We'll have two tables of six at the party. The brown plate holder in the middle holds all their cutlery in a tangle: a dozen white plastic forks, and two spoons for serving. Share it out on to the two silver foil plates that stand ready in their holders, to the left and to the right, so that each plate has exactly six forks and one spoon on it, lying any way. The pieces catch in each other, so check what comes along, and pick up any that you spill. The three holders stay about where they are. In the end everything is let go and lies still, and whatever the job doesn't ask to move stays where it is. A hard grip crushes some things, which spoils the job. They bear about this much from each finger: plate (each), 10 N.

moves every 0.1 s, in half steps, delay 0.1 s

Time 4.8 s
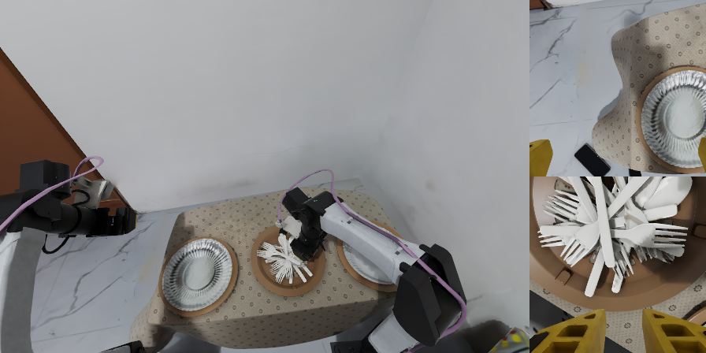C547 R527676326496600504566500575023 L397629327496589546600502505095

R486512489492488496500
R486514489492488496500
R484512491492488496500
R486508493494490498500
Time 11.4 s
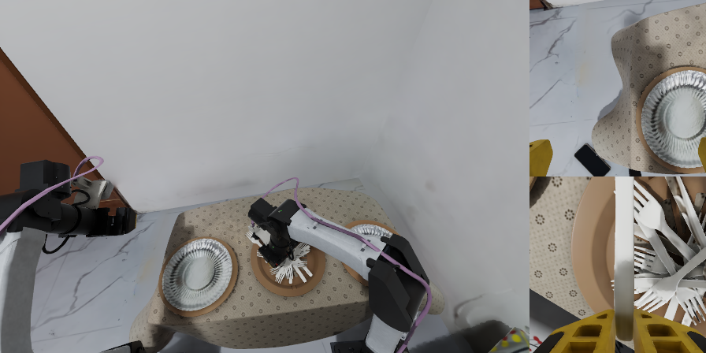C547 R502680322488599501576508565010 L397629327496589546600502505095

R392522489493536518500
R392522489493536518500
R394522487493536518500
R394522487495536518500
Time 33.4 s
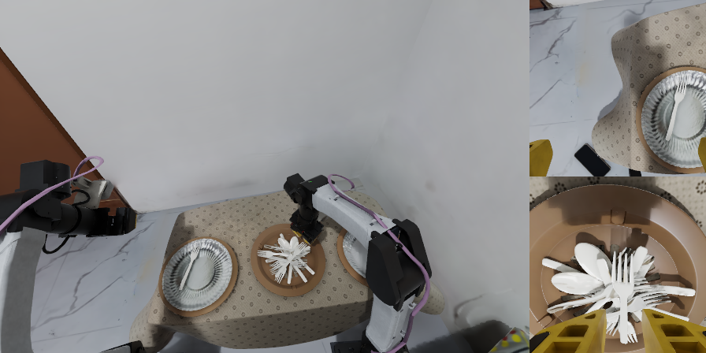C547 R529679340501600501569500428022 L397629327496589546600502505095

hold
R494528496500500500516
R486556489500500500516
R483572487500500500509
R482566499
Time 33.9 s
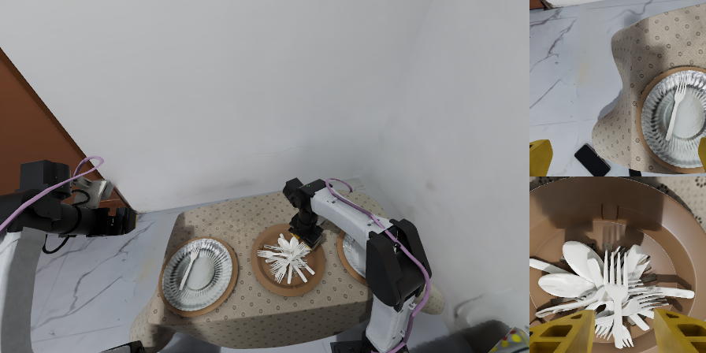C547 R529684337502600499569498428038 L397629327496589546600502505094

R485558513508502504500
R491552520508502504500
R493550518506502502500
R493540518
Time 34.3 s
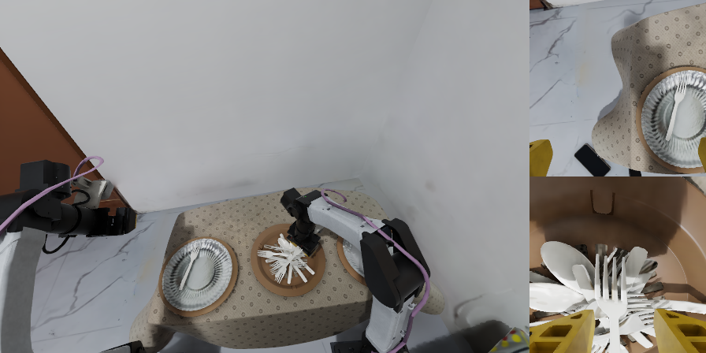C547 R528691336501600500569499428038 L397629327496589546600502505095

R493536514
R496530510
R498528506
R500526506498500498495
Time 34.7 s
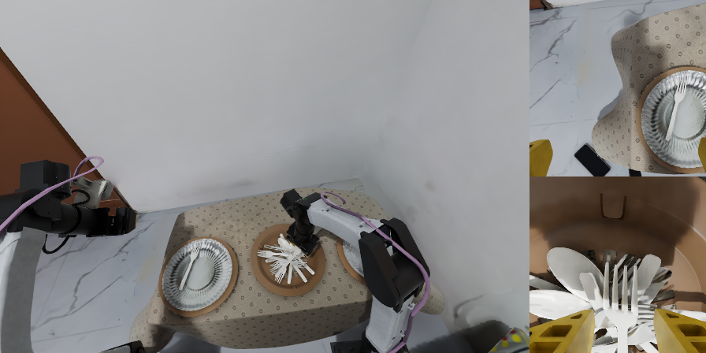C547 R527693337500600503569502428038 L397629327496589546600502505095

R500526504496500498495
R500526502496500498494
R500524502496500498494
R502520502496500498494
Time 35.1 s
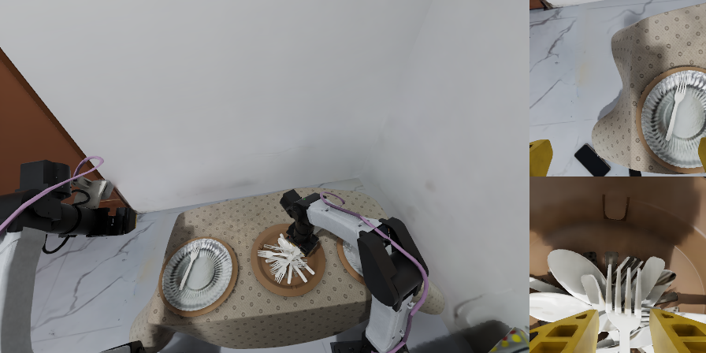C547 R527694338500600502569501428031 L397629327496589546600502505094

R502510502498500500494
R500504502500500500494
R500500502500500500494
R502500502500500500494
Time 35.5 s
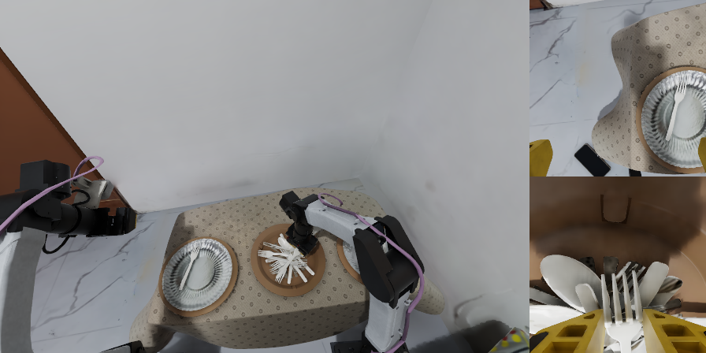C547 R527696338501600501569500428023 L397629327496589546600502505095

R502500500500500500495
R502500500500500500495
R506478506500500500507
R512456511
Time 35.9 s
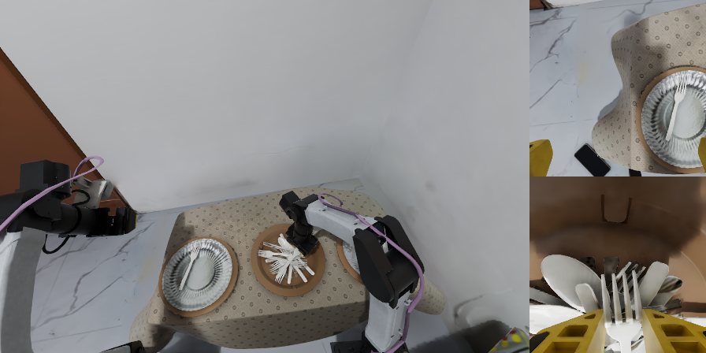C547 R527696338501600501569500428023 L397629327496589546600502505095

R513410513
R515372515
R514392505
R514430491
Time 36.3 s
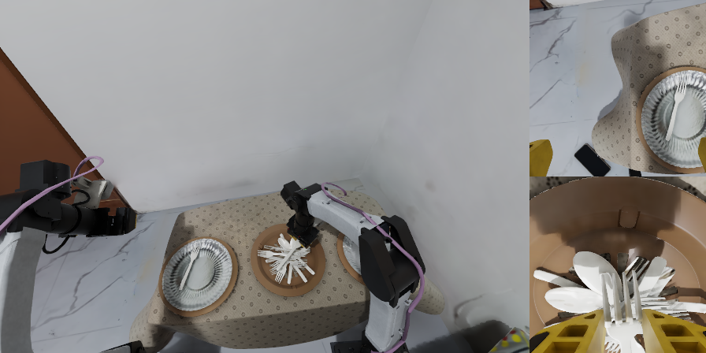C547 R527686342500600503568502427023 L397629327496589546600502505094

R517466479494496498500
R513476485
R508476492
R506476496
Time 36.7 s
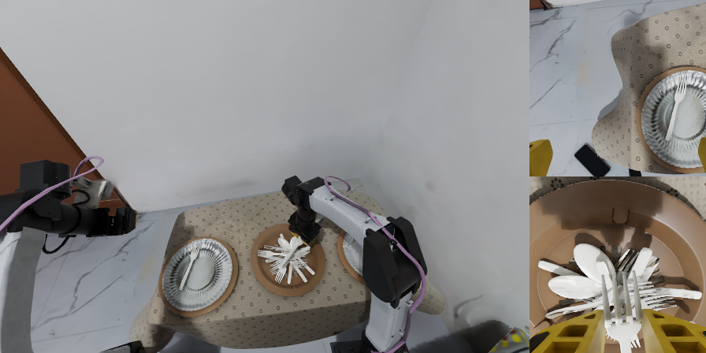C547 R528682340502600499569498428023 L397629327496589546600502505094

R504476500
R500478504506500502500
R498484504
R498494502
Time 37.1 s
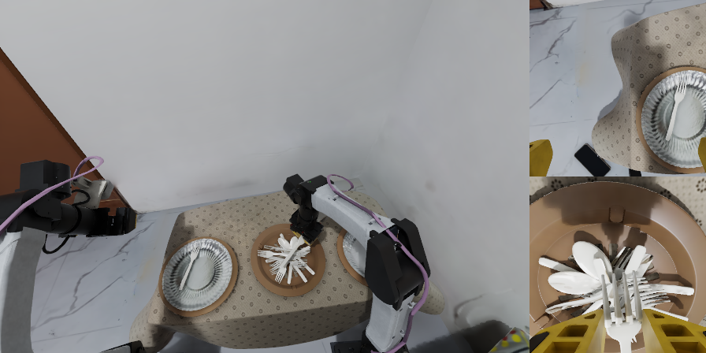C547 R529680340501600501570500428023 L397629327496589546600502505094

hold
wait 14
R472504499502496504500
R440508497504492508500
R414508496505488512500
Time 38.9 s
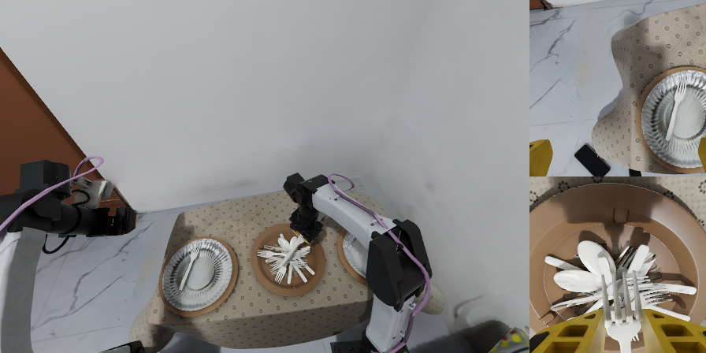C547 R527679340500600503570502429023 L397629327496589546600502505094

R424508497503490512500
R420510500503490514500
R416512504503490516500
R402512504505488518500
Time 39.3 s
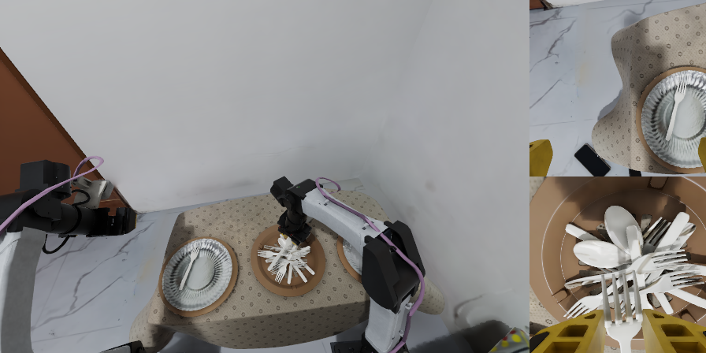C547 R516680339494600506574508434023 L397629327496589546600502505094

R416510502503490516500
R416510502503490516500
R412510504503490518500
R398510502505488520500
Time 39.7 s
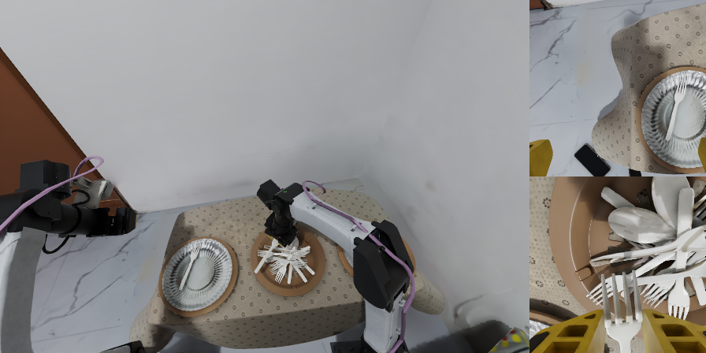C547 R504681340487599509578515439023 L397629327496589546600502505094

R416510498503490516500
R414510500503490516500
R410508502503490518500
R396510501505486520500
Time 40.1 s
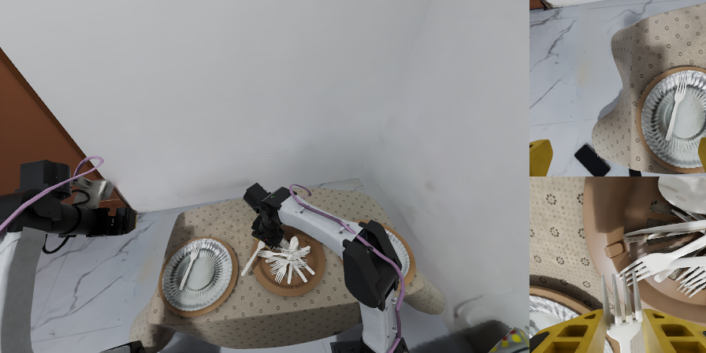C547 R492681339481598510580521444023 L397629327496589546600502505094

R416510498503488516500
R414510498503488516500
R410510500503488516500
R396510501505486520500
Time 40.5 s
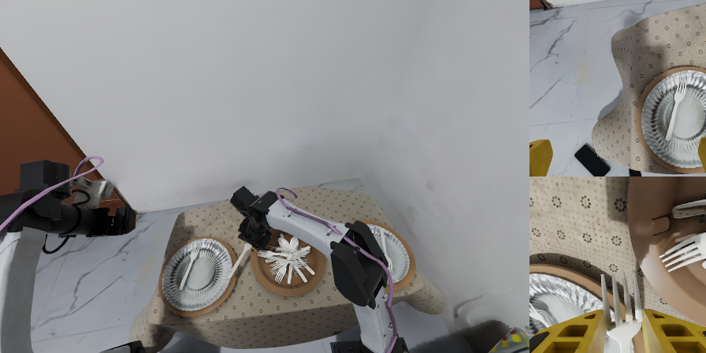C547 R480682339474596512581528449023 L397629327496589546600502505094

R414512498503488516500
R414512496503488516500
R408508498503488518500
R394510499505486520500
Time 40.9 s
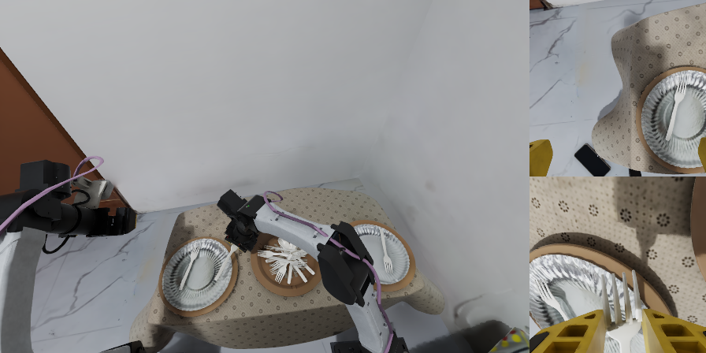C547 R470683338468594512582534454023 L397629327496589546600502505094

R414510496503488516500
R412514494503486516500
R410514496503486516500
R394514497505484520500
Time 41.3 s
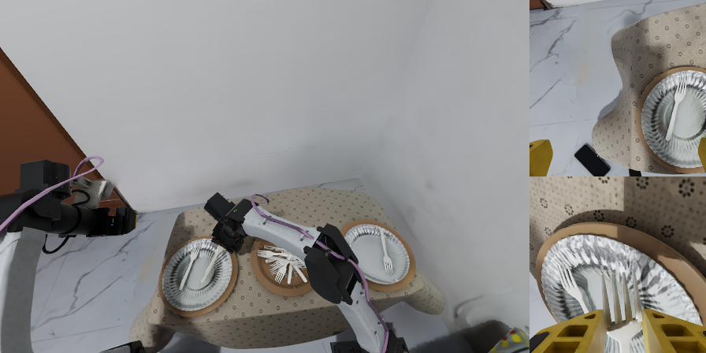C547 R456684339461591513582541460023 L397629327496589546600502505094

R414514494505486516500
R422532491503484516500
R424548493505484518500
R414560498507482522500
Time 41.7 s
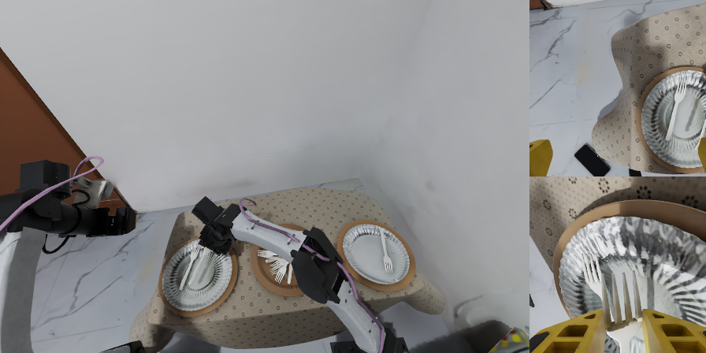C547 R445687338454588513581547465023 L397629327496589546600502505094

R428564497507484518500
R446558494505486514500
R464540494504490510500
R476530497502492508500
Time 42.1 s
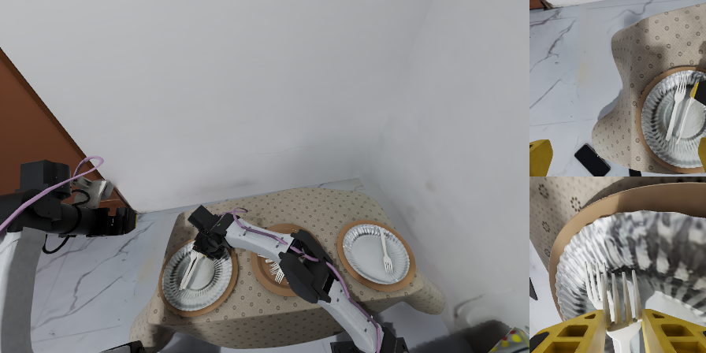C547 R439695338450585513580552469023 L397629327496589546600502505094

R480530495500492504514
R486532493500492502512
R488488491498492502507
R488438491500492502500
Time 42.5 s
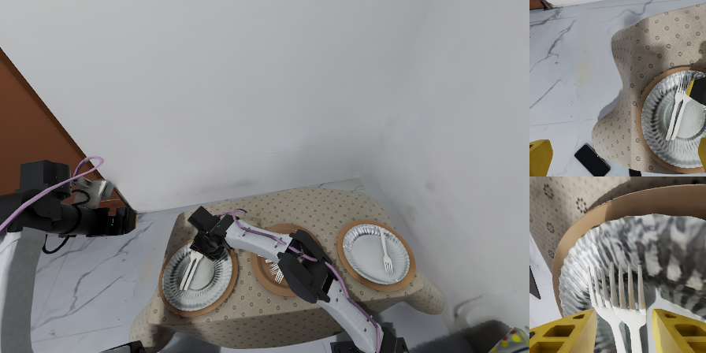C547 R438695339448584514579553470035 L397629327496589546600502505094

R488438491500494502500
R488456491500494504500
R497492486498494500500
R499502486496494498500
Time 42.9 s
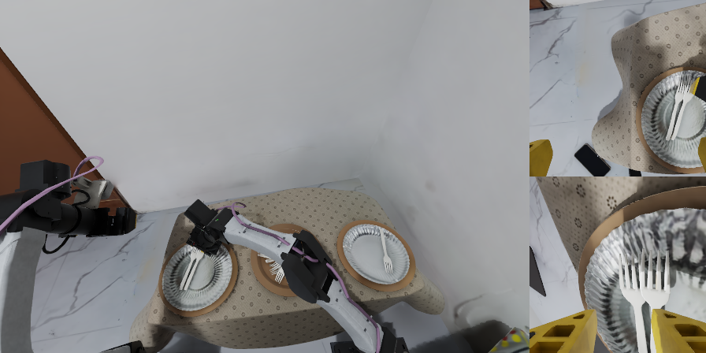C547 R437688339448584514579554470035 L397629327496589546600502505094

R493498488498494500500
R490496490500494502500
R488494493500494504500
R488496493500494504500
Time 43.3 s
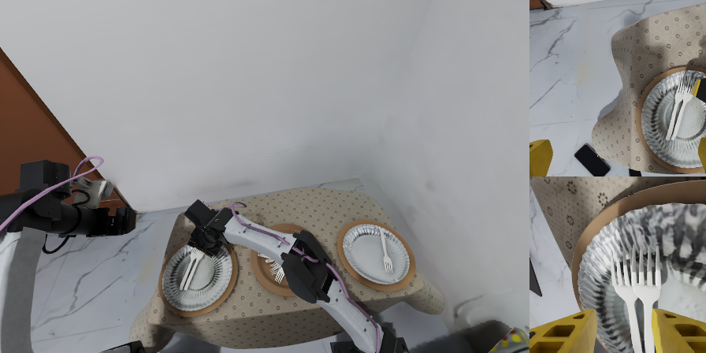C547 R437688338448585513580553471035 L397629327496589546600502505094

R490498498
R494500500
R498504500
R498506502
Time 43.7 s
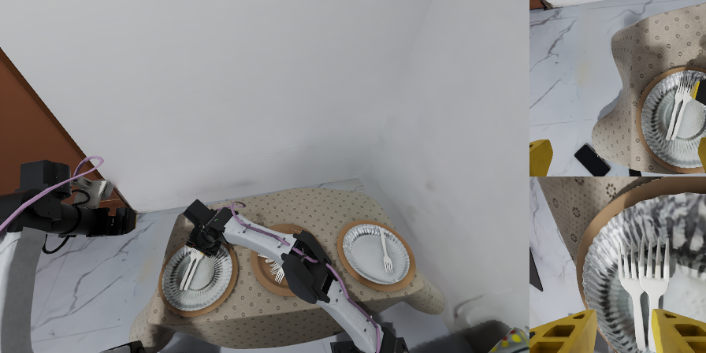C547 R436687337447584512579554472035 L397629327496589546600502505094

R498506502
R500506502
R498506502
R500506502
R500506502
R500504500
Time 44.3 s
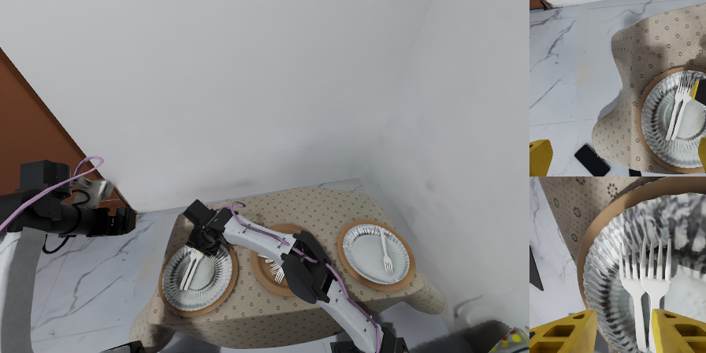C547 R436687338446584512579554472035 L397629327496589546600502505094

hold
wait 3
R502498502502500500500
R508500504504496498500
R516500507508492494500
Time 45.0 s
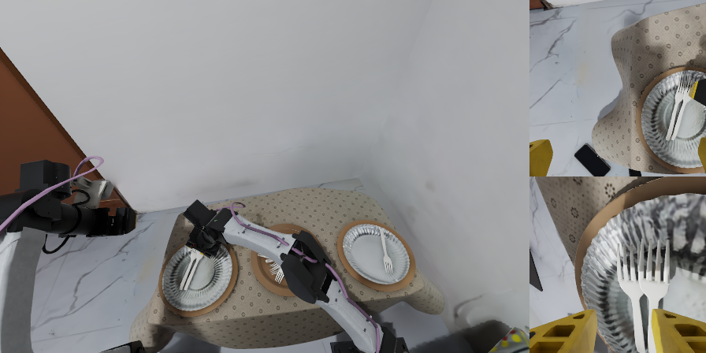C547 R436688338447584512579554473035 L397629327496589546600502505094

R528502509510486490500
R541502516515482487500
R555502518517476481500
R569502521519472477500
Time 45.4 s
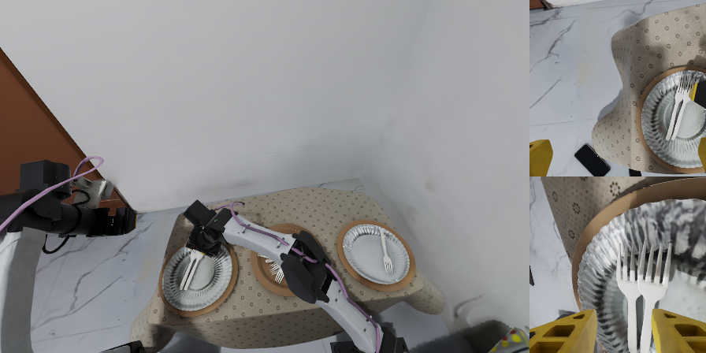C547 R437688338447584511582554482035 L397629327496589546600502505094

R583496528521466473500
R591490528523462471500
R597482526525456469500
R601476520525452469500
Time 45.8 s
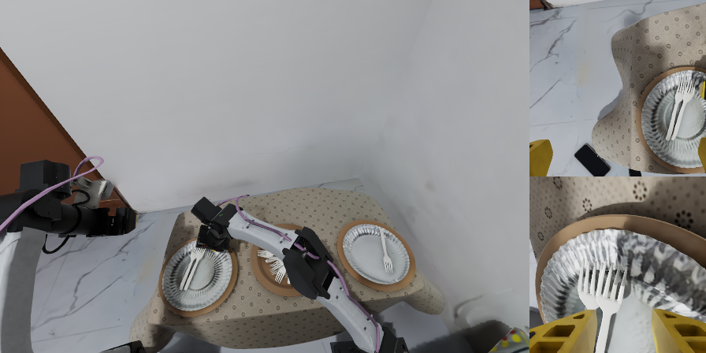C547 R447692342457590510590543504035 L397629327496589546600502505094

R605468517525446469500
R607464515525442469500
R609464515523440467500
R614466511519438467500
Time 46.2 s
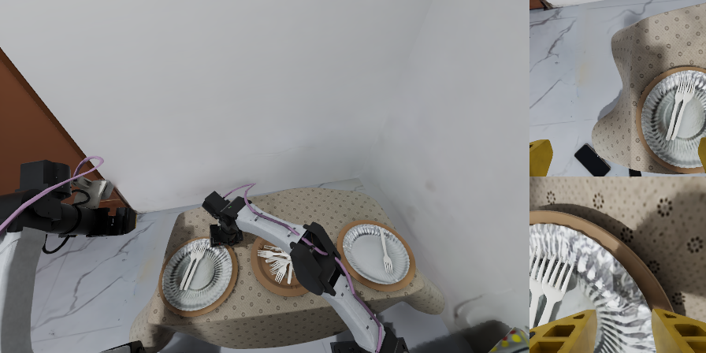C547 R458691344465593509591531529035 L397629327496589546600502505094

R614468505516436465500
R616470499511436466500
R614468495509436466500
R611466491505436468500
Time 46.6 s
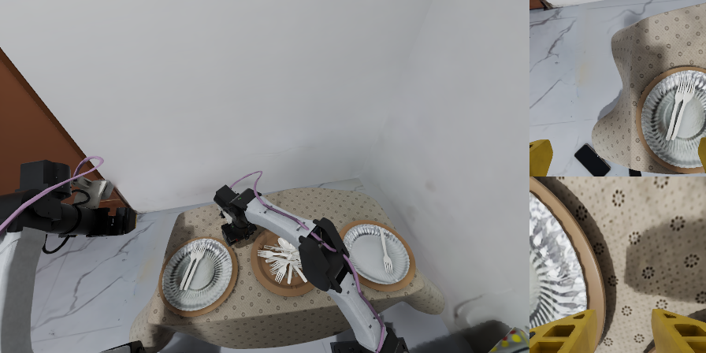C547 R473690347477597507579514560035 L397629327496589546600502505094

R607464491503438470500
R603464487501440472500
R599466484499444474500
R593466482497448476500
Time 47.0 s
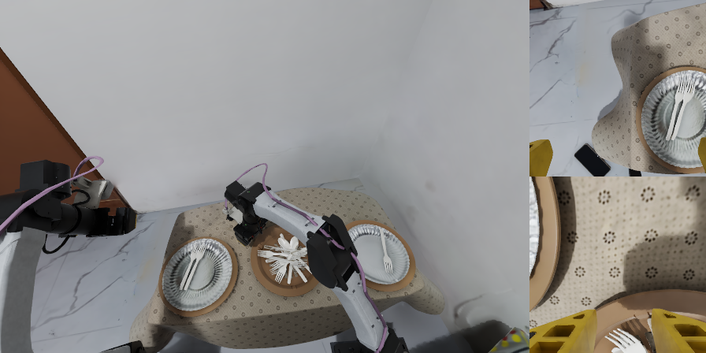C547 R483688347486599504562505579035 L397629327496589546600502505094

R585466480495454480500
R577468479493460482500
R569468479493466484500
R559470479495474488500
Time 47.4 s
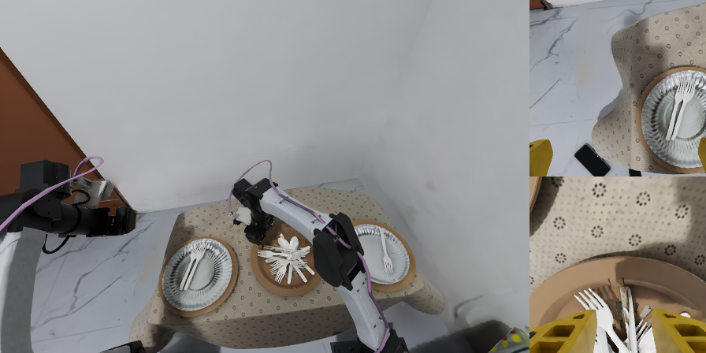C547 R493686347494600500541502591035 L397629327496589546600502505094

R549470480494482490500
R541472482496490494500
R535472484496496494500
R531474485
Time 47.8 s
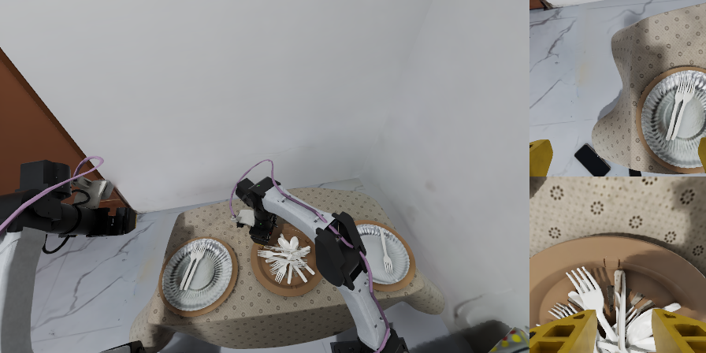C547 R495686346497600499533502594035 L397629327496589546600502505094

R531474485
R529474487
R529474487
R525478487
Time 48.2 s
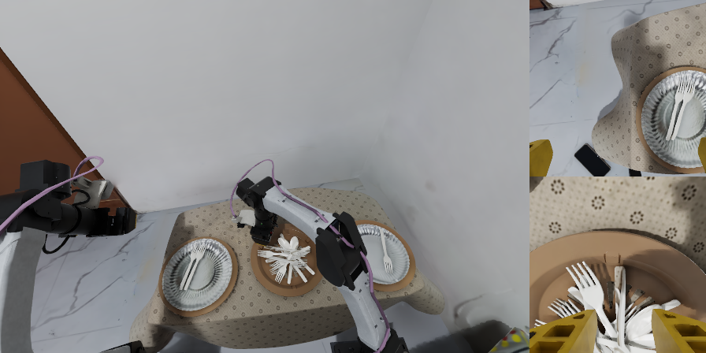C547 R497685345498600499533502594035 L397629327496589546600502505094

R517486489
R508498492
R502506496
R500506498
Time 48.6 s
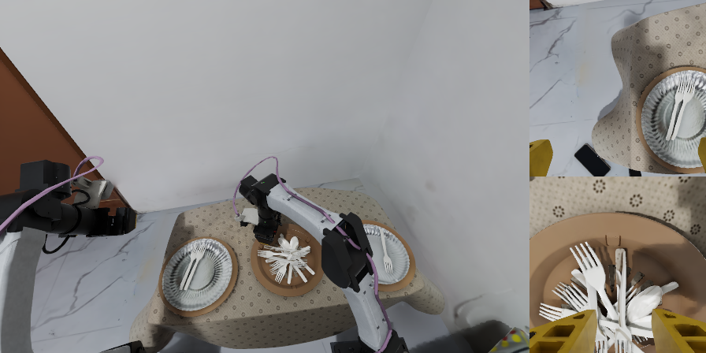C547 R499682344499600499534502594035 L397629327496589546600502505094

R498506500
R498506502
R498506502
R498506502
R498506502
R498504502
R498506502
R498504502
R498504502
R498504502
R498504502
R498504502
R498504502
hold
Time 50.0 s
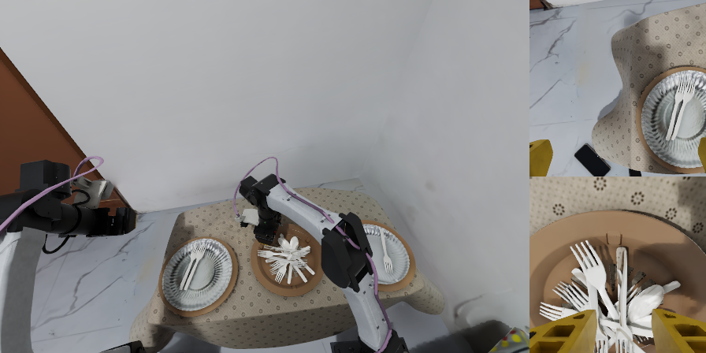C547 R499682344499600498534502594035 L397629327496589546600502505094

hold
hold
hold
R506526496502500502495
R514554493502502502495
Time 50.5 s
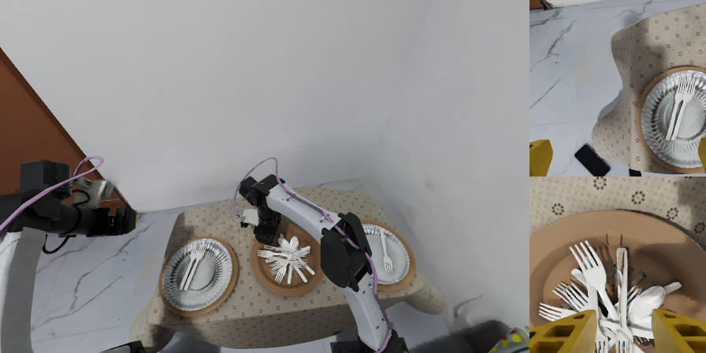C547 R499683344499600498534502594033 L397629327496589546600502505094

R523578487500502500494
R514546497506502504500
R501528512512502511500
R493526518514502511500
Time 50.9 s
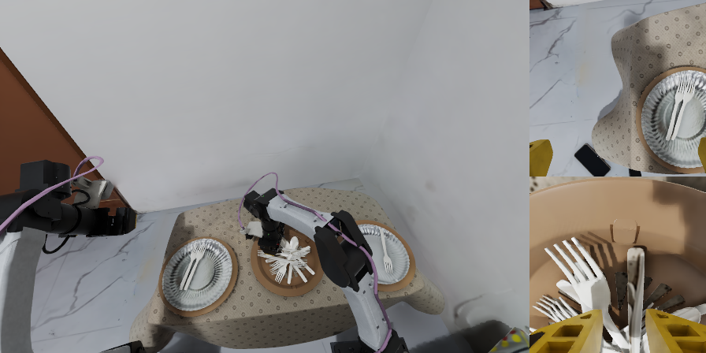C547 R503697340503600493534505594027 L397629327496589546600502505094

R495524512512500509500
R496520510510500508500
R496522508506500506500
R498524508504500504500
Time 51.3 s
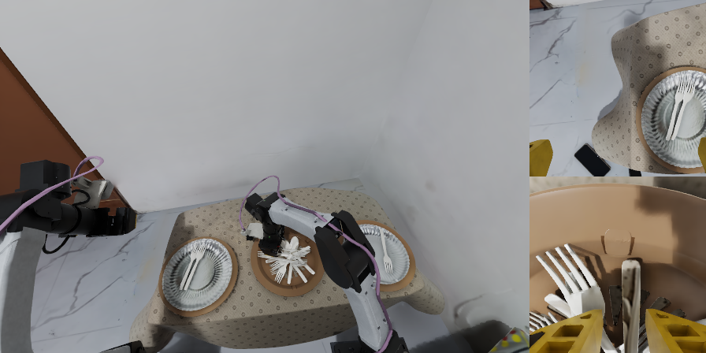C547 R503700341501600496534503594027 L397629327496589546600502505094

R498524506
R498524506
R498524506504500504495
R498524506504500504495
R498524508504500502494
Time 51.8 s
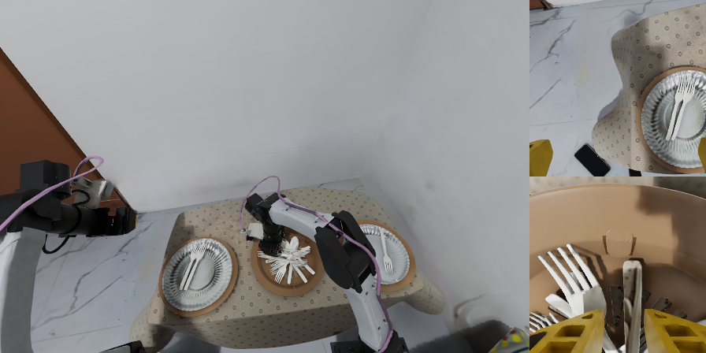C547 R503700341500600496534504594023 L397629327496589546600502505094

R498524510504500502494
R498524510504500502494
R498524508504500502494
R504520500500500500494
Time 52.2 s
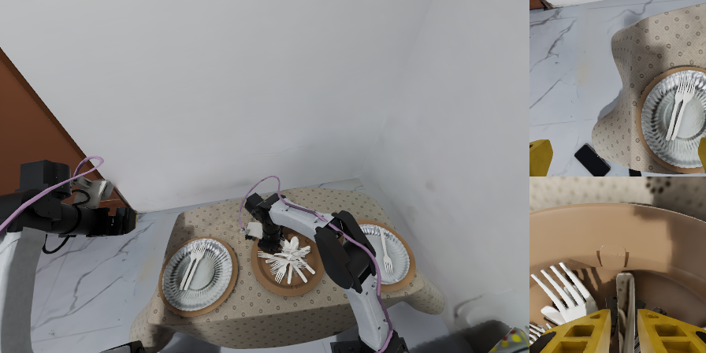C547 R502702343498600499534501594015 L397629327496589546600502505094

R506508496498500498495
R504500498500500500495
R504498498498500500495
R502498496498500500495
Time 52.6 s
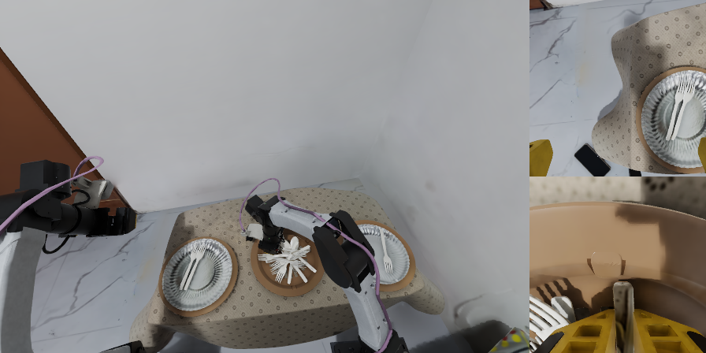C547 R502703343498600499535501594009 L397629327496589546600502505094

R502498496498500500495
R502498496498500500495
R496476502498500500507
R488454505
R486424507
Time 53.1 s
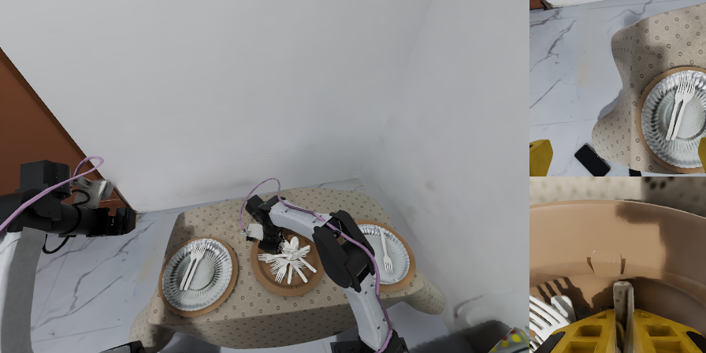C547 R502702343499600499535502594009 L397629327496589546600502505094

R484408507
R490404496
R494402490496498496500
R499430486494498496500
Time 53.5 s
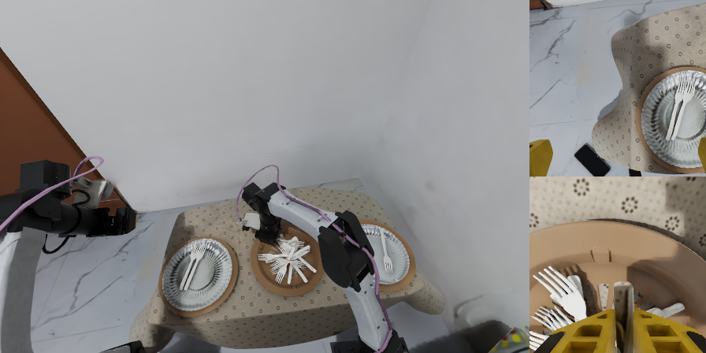C547 R499689346497600501535500594009 L397629327496589546600502505094

R503462484494498496500
R507492480492498494500
R503498484494498496500
R498498490
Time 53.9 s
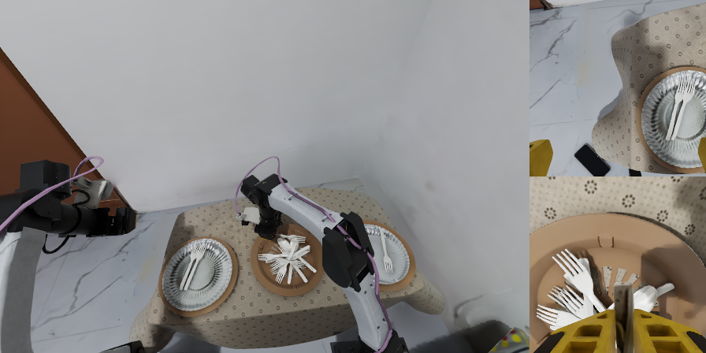C547 R500683346498600500535501594009 L397629327496589546600502505094

R496498494
R494498496
R494498498
R492496498
